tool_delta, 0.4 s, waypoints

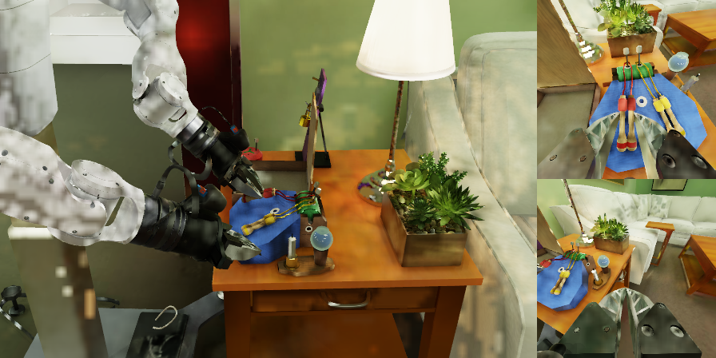R -28 530 696, 78 53 33, 39 0 -92, 7. L -24 588 1002, 70 71 -5, -12 5 -99, 21. Camera 681, 0 49 87, 100 0 0

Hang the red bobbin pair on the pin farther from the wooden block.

R500500500500500500500 L477496517500503503495
